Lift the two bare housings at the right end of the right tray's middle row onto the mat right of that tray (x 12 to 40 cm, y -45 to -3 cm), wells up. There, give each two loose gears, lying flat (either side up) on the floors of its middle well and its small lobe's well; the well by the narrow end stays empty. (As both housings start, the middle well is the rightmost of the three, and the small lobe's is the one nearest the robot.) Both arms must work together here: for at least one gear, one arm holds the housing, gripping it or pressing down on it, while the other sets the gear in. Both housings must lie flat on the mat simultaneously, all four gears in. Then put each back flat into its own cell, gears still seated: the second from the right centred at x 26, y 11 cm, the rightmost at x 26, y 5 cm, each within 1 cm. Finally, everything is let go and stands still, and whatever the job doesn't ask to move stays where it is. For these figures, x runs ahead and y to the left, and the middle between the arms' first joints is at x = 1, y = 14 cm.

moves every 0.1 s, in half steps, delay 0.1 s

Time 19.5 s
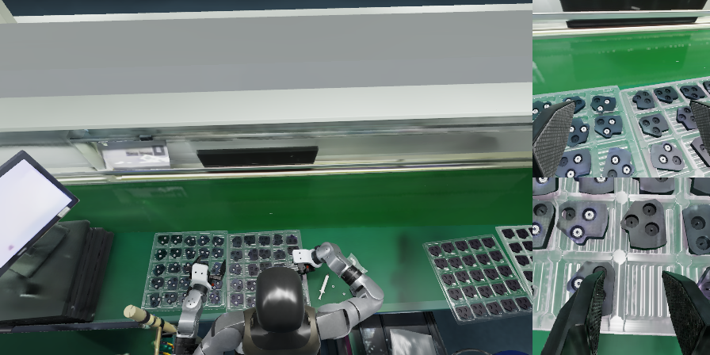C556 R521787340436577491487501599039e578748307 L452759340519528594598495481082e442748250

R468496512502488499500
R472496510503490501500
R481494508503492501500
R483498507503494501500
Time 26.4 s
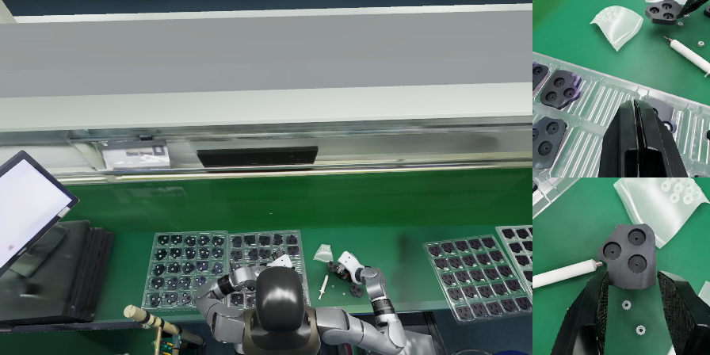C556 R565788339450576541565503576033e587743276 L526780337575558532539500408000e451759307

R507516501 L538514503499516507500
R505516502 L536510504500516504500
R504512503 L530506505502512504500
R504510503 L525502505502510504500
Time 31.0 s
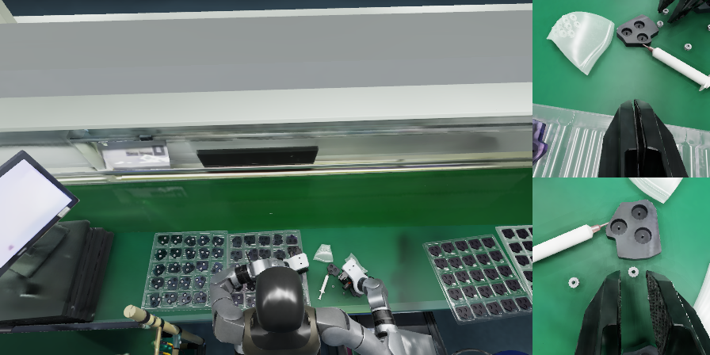C556 R569793334455577545574504568016e585744269 L538785337575563517523499403000e462757316

R497494506
R495494507
R497494506
R497496504
R497496504
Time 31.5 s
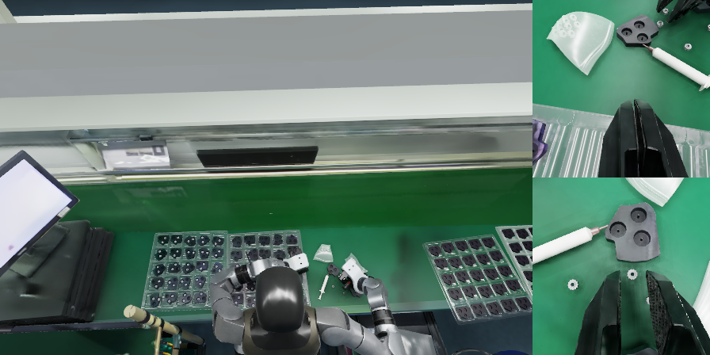C556 R569793334455577546573503568016e585744269 L538785337575563517523499403000e462757316

hold
hold
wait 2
R503508501
R504516503
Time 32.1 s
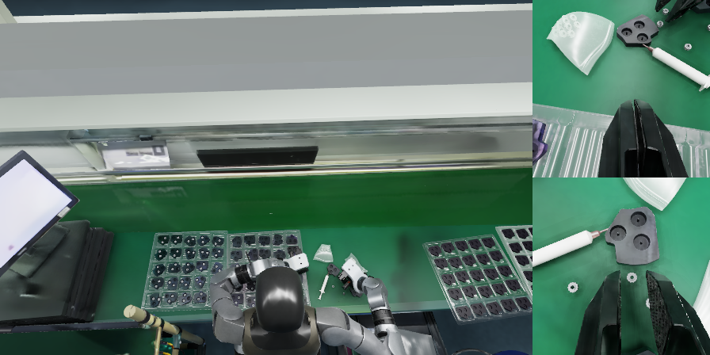C556 R568792335454576546573502568016e585745270 L538785337575563517523499403000e462757316

R503520501
R501518497
R498512496
R499506498
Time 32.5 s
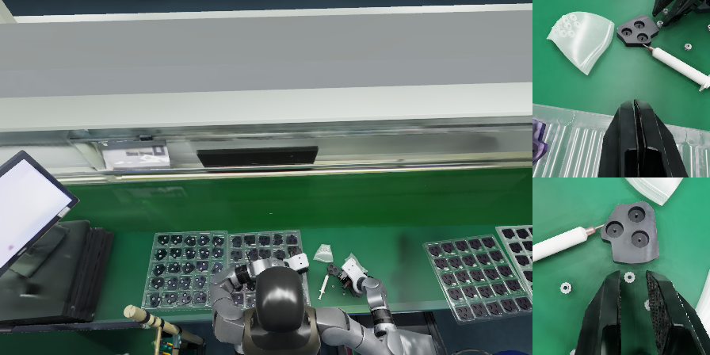C556 R568795335454576546573502568016e585746270 L538785337575563517523499403000e462757316

R499504498
hold
R500502500499502498490
R500502500499502498490
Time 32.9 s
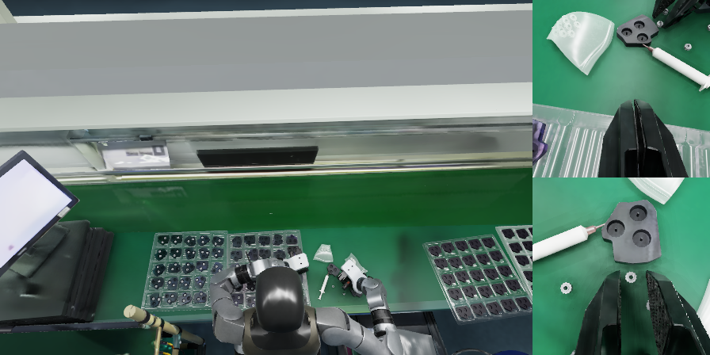C556 R568795335455576546573502568013e585746270 L538785337575563517523499403000e462757316

hold
hold
hold
hold
R500490500 L520504503
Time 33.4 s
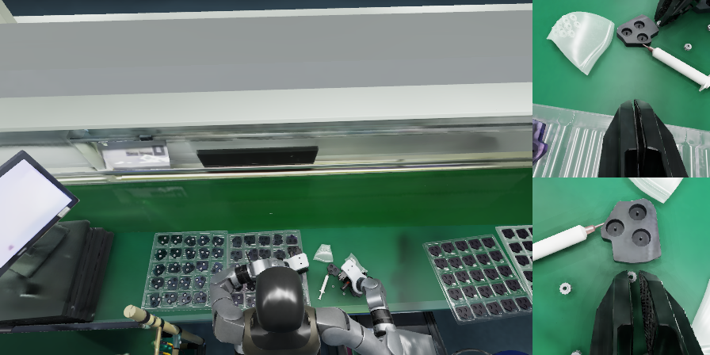C556 R568795335455576546573502568006e585746270 L538785337575563517523499403000e463757316

R500480500 L538506507
R499472503 L559516514
R497468508 L566524517
R497472508501498502500 L557524518
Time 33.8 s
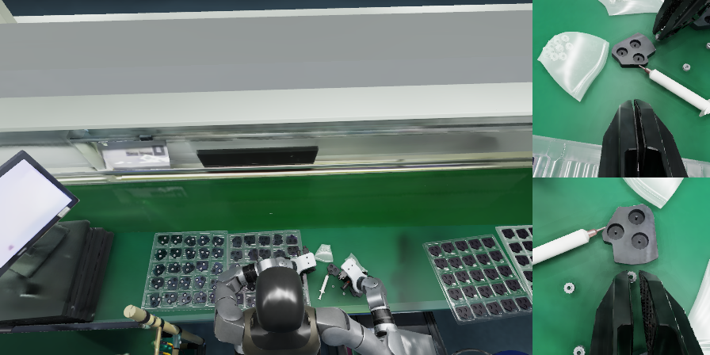C556 R568793335456577546573501568006e585745270 L547785338577562516521499402000e470757317

R493482517501488502500 L549526520
R490488523501480502500 L547524516
R491496521500482500500 L538520512
R492506511497484499500 L523526510
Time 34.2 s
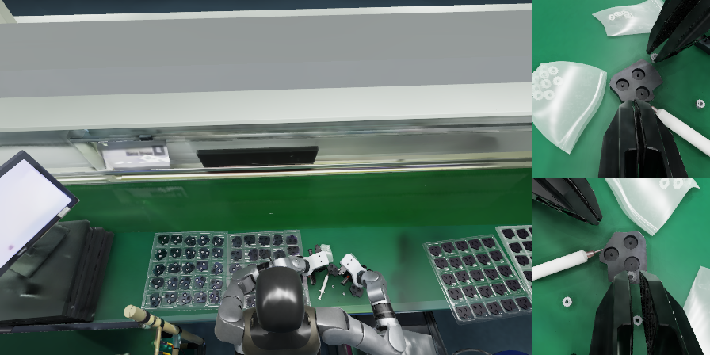C556 R566789339451576543567501574006e587744275 L558788341576562517522499403000e481756318

R495506512497484499500 L517530507
R497506511500486500500 L515526503
R500512504500492500500 L505522502
R499516503 L499518498
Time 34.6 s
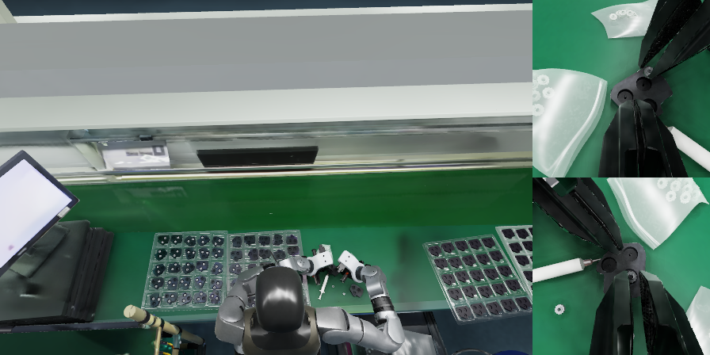C556 R565790341448576539562501579006e587744278 L561792342576563517523499403000e484756317

R498516505 L498516496
R500514504 L496518493
R502508504 L496518493
R502502504 L495518491
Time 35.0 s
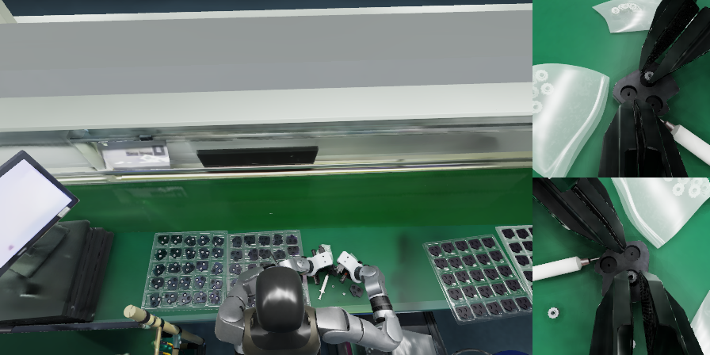C556 R565793341448576538561502579006e587745279 L561793342576563518523500403000e485756317

L495520494
L494522492
L492522493
L492522493497500506500
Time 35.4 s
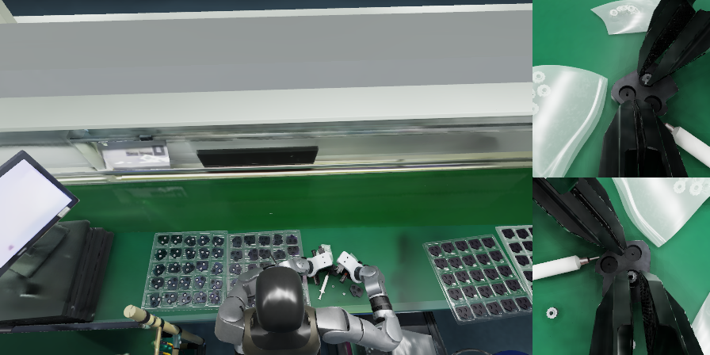C556 R565793341448576538561502579006e587746279 L561793342577561518523500403000e484757316

L491522491497500506500
L491522491497500506500
L491520491497500506500
L491520491497500506500
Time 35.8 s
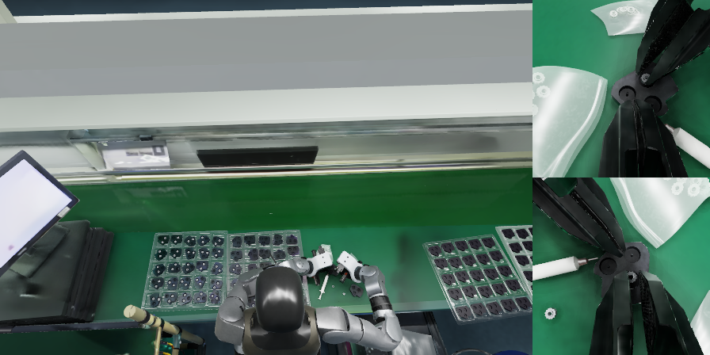C556 R565793342448576538561502579006e587746279 L561793342578560518523500403000e484757316

L489520492497500506500
L490518494497500506500
L492518493497500506500
L491516496497500506500
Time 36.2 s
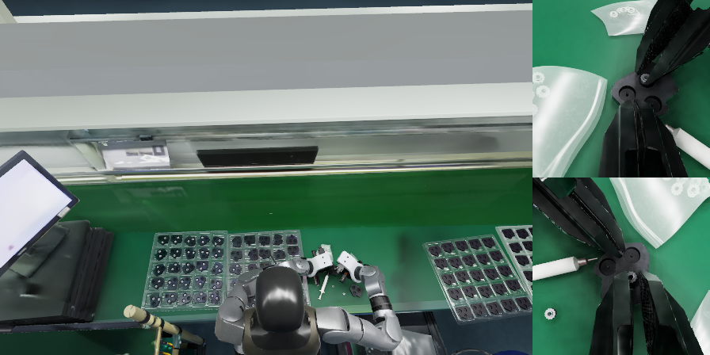C556 R565793342448576539561501579006e587746279 L561793342578560519523500403000e484757316

L491516496497500506500
L491516496497500506500
L491516496497500506500
L491516496497500506500
L491516496497500506500
L491514496497500506500
L491514496497500506500
L491516496497500506500
L491516496497500506500
R502502499 L491514496496500505500
R503502496 L491516496497500506500
L491516496497500506500
L491514496497500506500
L491516496497500506500
L491514496497500506500
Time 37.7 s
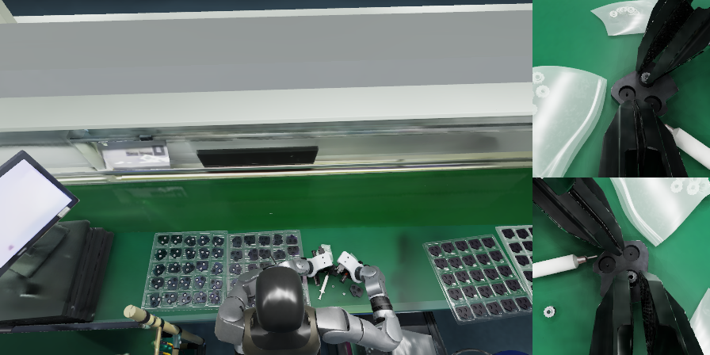C556 R565793341448576539561501579006e587746279 L561793342578560519523500403000e484757316

L491514496497500506500
L491516496496500505500
L491516496497500506500
L491516496497500506500
L491516496497500506500
L491514496497500506500
L491514496496500505500
L491514496497500506500
L491514496497500506500
R500500500500500500509 L491516496497500506500
R500500500500500500509 L491516496496500505500
R500500500500500500506 L492514497496500505500
L492514497496500505500
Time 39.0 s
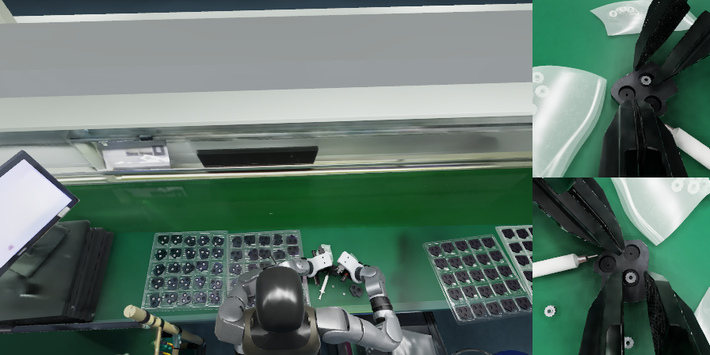C556 R565793341448576539561501579014e587746279 L561793342578560518523500403000e484757316

L491516496497498506500
L491516496497498506500
L491516496497500506500
L491516496497500506500
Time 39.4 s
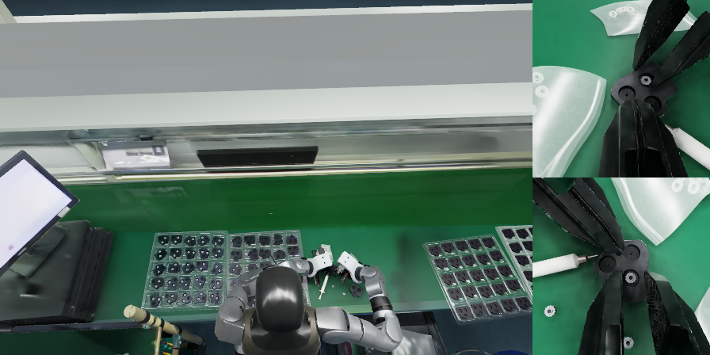C556 R565793341448576539561501579014e587745279 L561793342578560519523500403000e484757316

R498486496 L491516496497500506500
R497470490 L491514496497500506500
R492474463 L495510498497500506500
R483480441 L497504499496500505500
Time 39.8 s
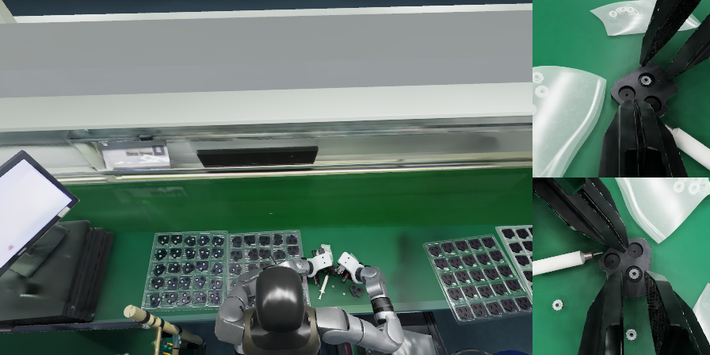C556 R565791339449577538561501580014e587744277 L561793342578560519523500403000e484757316

R484486457 L497506499496500505500
R482488466 L497502499
R484494461 L501496502
R485512463 L501482502
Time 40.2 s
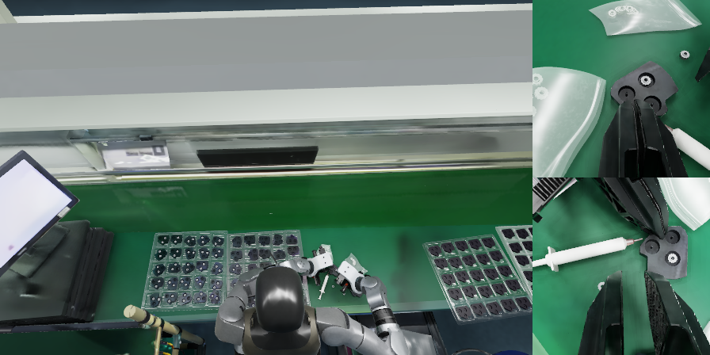C556 R563790330448577538561502579014e586741269 L561793342577562518522501403000e485756316

R491520482 L501466502
R495518496 L477452499
R498514492 L459438495
R497506495 L475446491503502492500
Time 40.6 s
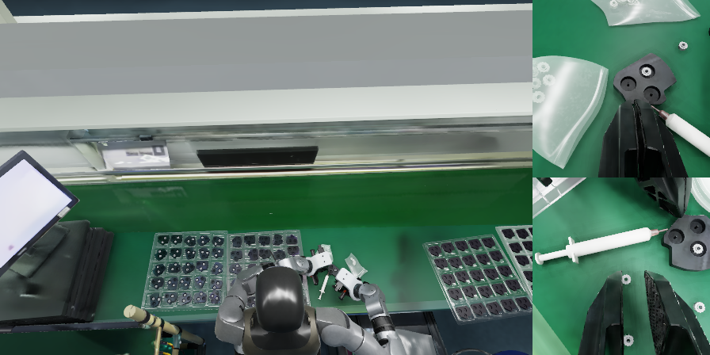C556 R562791326448576539561501580014e585742264 L557791342573566517523500403000e483756318

R498506496 L472460481502502490500
R497506495 L463472486503502492500
R499506494 L455472488503500492500
R500504496 L468470487502502490500
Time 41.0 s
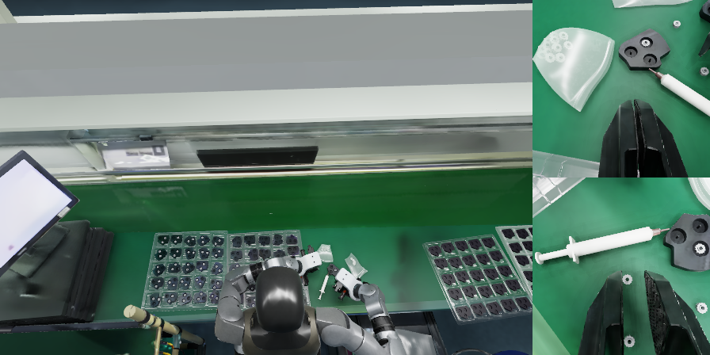C556 R561792326448576539560501580014e585742265 L548789340573567517524500403000e473757318

L479472491502502490500
L486472496504502491500
L489474497503502492500
L490478498503500492500
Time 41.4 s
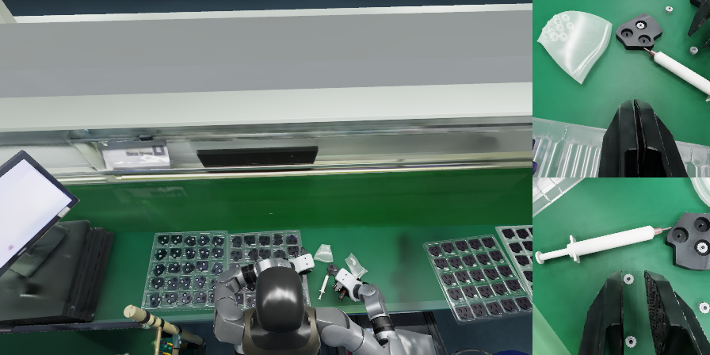C556 R561792326447576539561501580014e585742264 L542787337573566517523500403000e467757317

L493478499503500492500
L496478500503500492500
L496478502503500492500
L497480504503500492500
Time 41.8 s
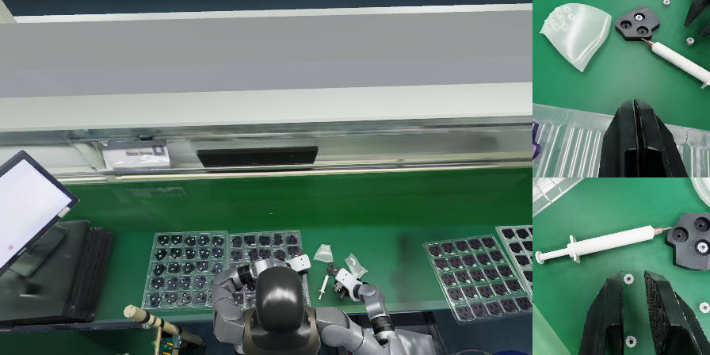C556 R561792326447576539561501580014e585742264 L539787337573566517523500403000e464757316

L497480504503500492500
L499480503503500492500
L504478503502500490500
L509478504502500490500
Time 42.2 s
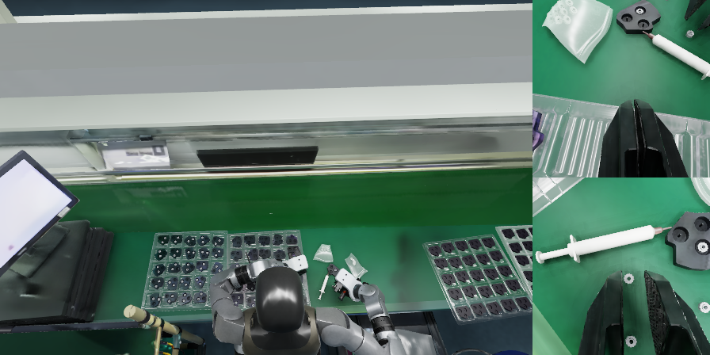C556 R561792326447576539561501580014e585742264 L537787336573566517523500403000e462757315

L510480506503498492500
L508480507503498492500
L508480507503498492500
L506484503502500495500
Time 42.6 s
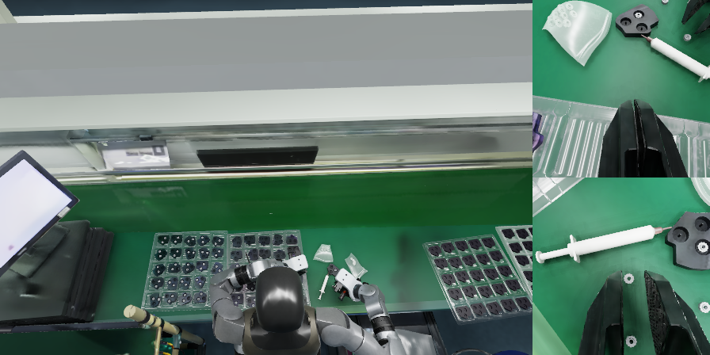C556 R561792326447576539561501580014e585742264 L537786336575565517523499403000e462757315

L504492503
L504494503
L502496504
L501498502
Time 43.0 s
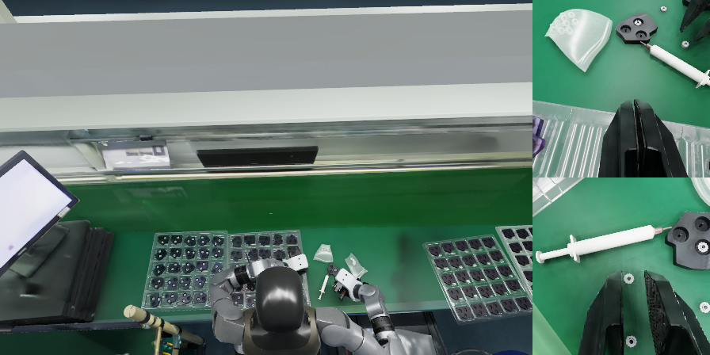C556 R561792326447576539561501580014e585742264 L538785336575564517523499403000e462757315

hold
hold
R502508499
R501516497
R501518497
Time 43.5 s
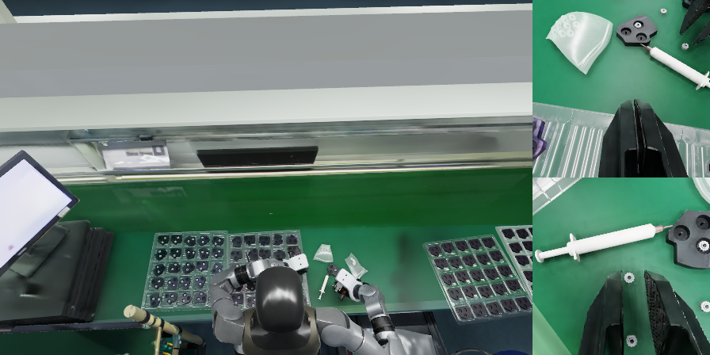C556 R562793325448576538561502579014e585742264 L538784337575563517523499403000e462757315

R500514500
R501508502
hold
hold
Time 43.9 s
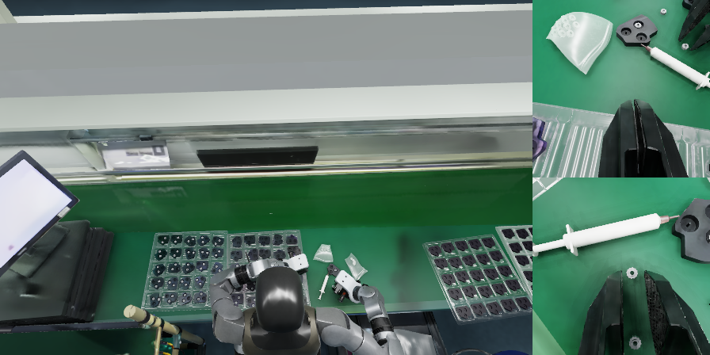C556 R562795325448576538561502579014e584743264 L538784337575563517523499403000e462757316

hold
R498498501500500500491
R498498501500500500492
hold
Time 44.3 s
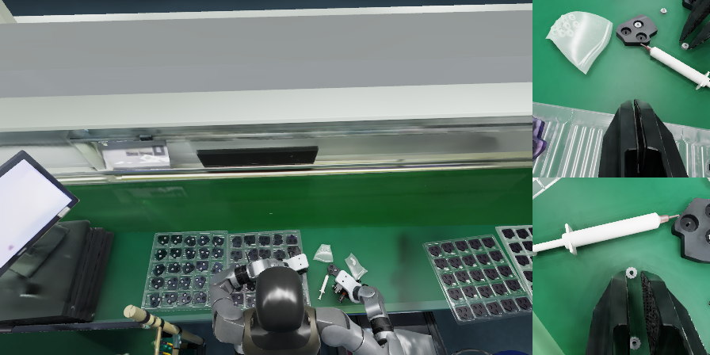C556 R562795325448576538561502580008e584743264 L538785337575563517523499403000e462757315

hold
hold
hold
R500490500
R500480500
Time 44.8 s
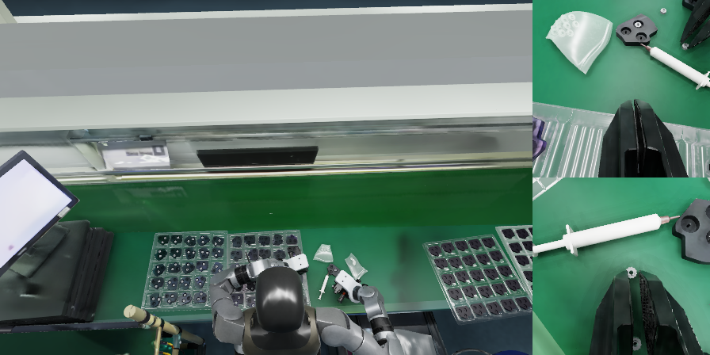C556 R561795325448576538561502580006e584743264 L538785337575564517523499403000e462757316

R501468506
R500462509
R499470532
R496484548
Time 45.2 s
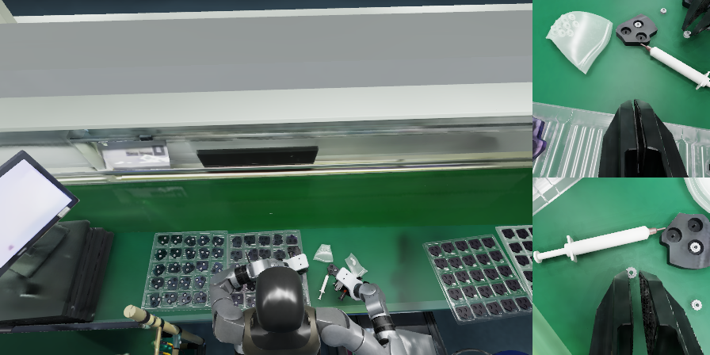C556 R562790328449576539561500580006e585741266 L538785337575564517523499403000e462757316

R497494549
R500506521494502501500
R500508518494502501500
R500508521
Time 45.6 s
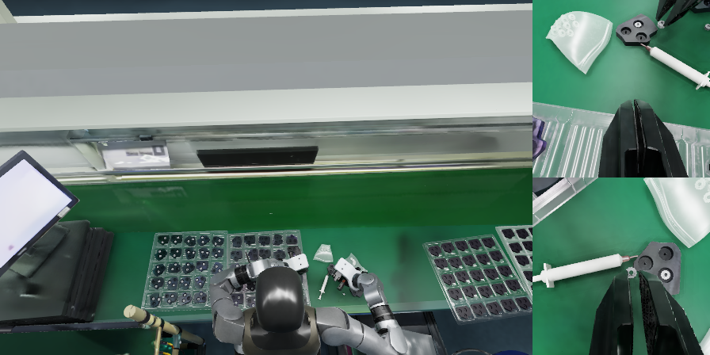C556 R561789334448576539560500580006e587742272 L538785337575564517523499403000e462757316

R499508523
R499508516
R502506508
R502508504
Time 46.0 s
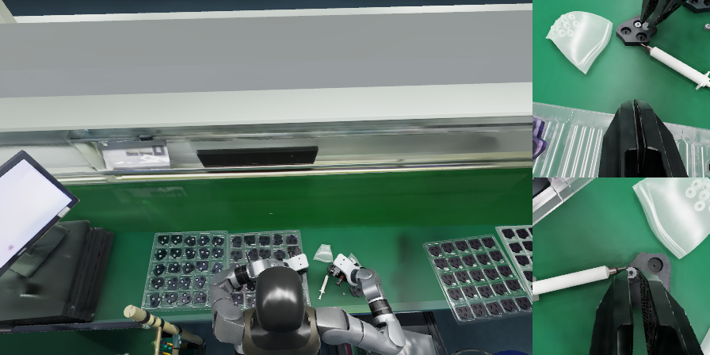C556 R561790338448576538560501580006e587744276 L538785337575564517523499403000e462757316

R502510504
R503512505
R502514504
R502514504
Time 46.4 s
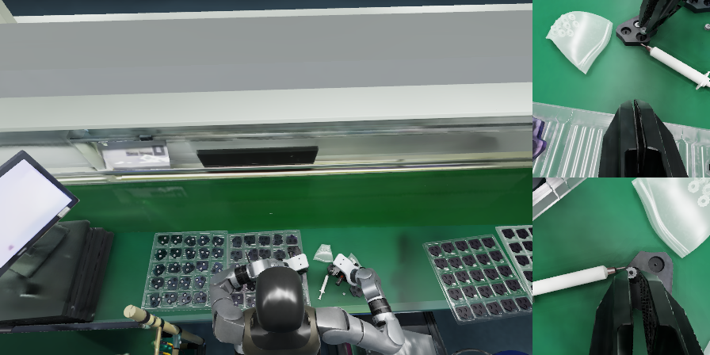C556 R561792338448577537561503580006e587744277 L538785337575564517523499403000e462757316

R500508504
R500504504
hold
hold
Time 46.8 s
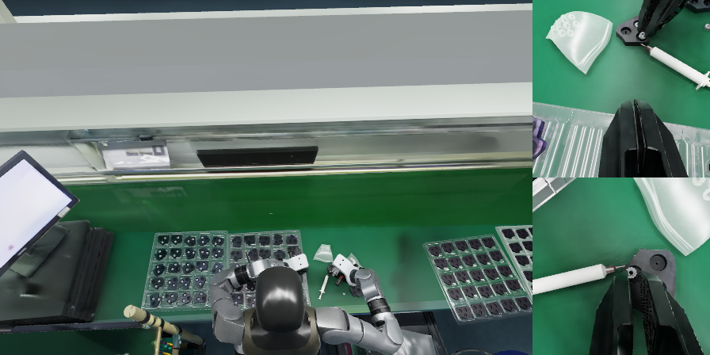C556 R561793338448577537560503580006e587745277 L538785337575564517523499403000e462757316

hold
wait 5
R502500499
R503500501
hold
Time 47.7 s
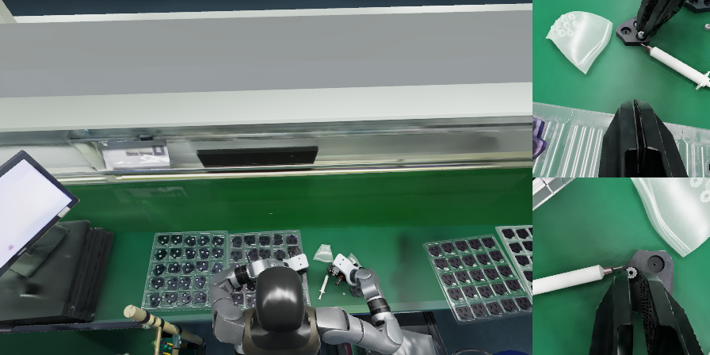C556 R561793339448576538560502580006e587745277 L538785337575564517523499403000e462757316

hold
hold
hold
R502498499500500500509
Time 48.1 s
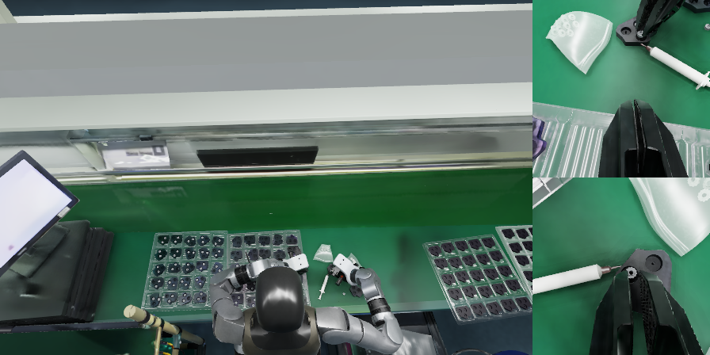C556 R561793339448576538561502580006e587745277 L538785337575564517523499403000e462757316

R502498499500500500509
R502498499500500500506
R501498502
hold
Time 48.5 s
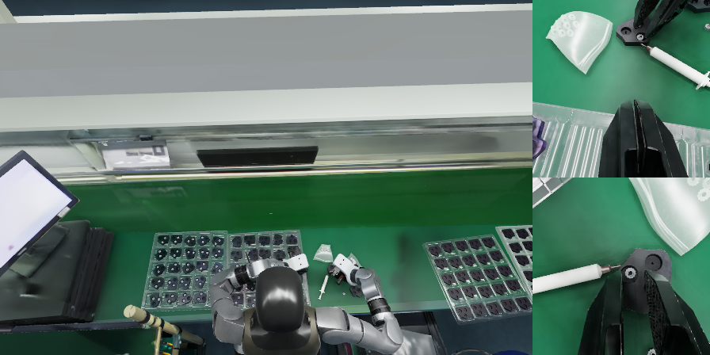C556 R561793339448576538561502579014e587745277 L538785337575564517523499403000e462757316

hold
R513484495
R525468491
R537472485
R538482487
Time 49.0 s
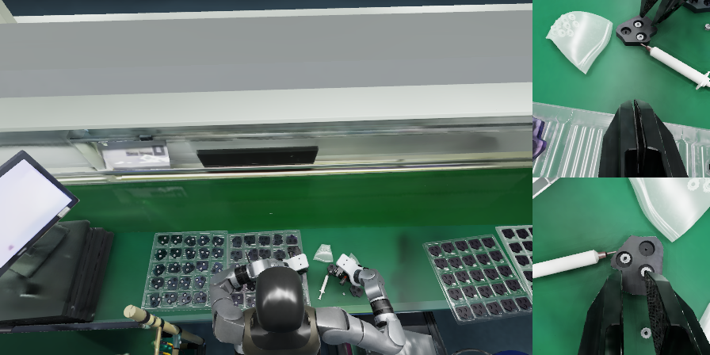C556 R565791337449578537561502579014e587743276 L538785337575564517523499403000e462757316

R541494488
R536496490
R529498491
R519500492
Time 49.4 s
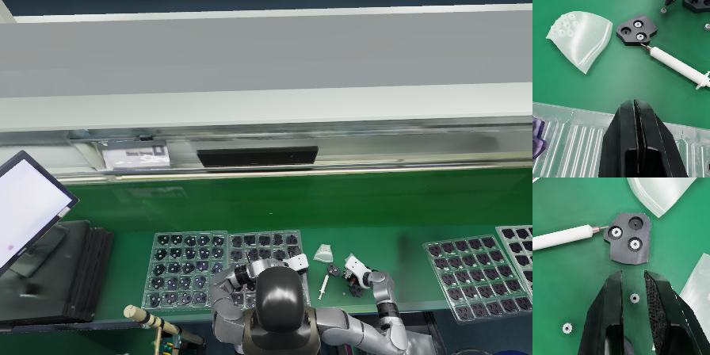C556 R571789335448576538561502579014e588741274 L538785337575564517523499403000e462757316

R513506495
R509510495
R509514495
R506516495
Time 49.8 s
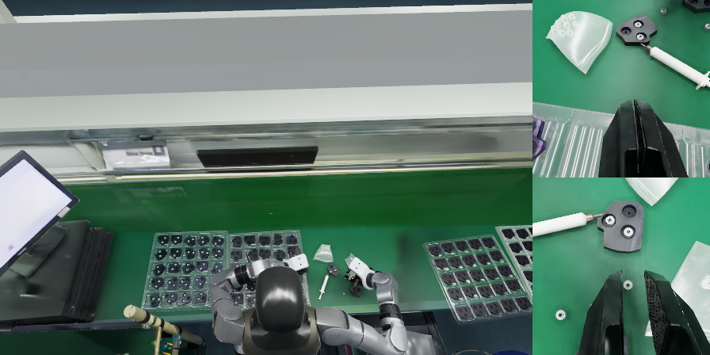C556 R574790335448576539561501579014e587741273 L538785337575564517523499403000e462757316

R506516495
R505514493
R503512494
R500508496
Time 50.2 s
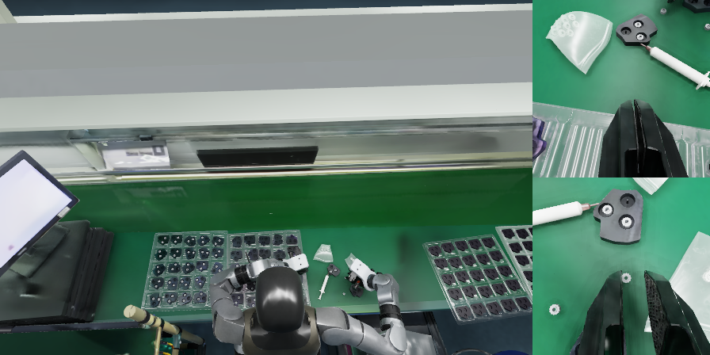C556 R575792334448576539561501579014e587742273 L538785337575564517523499403000e462757316

R498506496
R498504496
R498504496
R498504496
R499504498
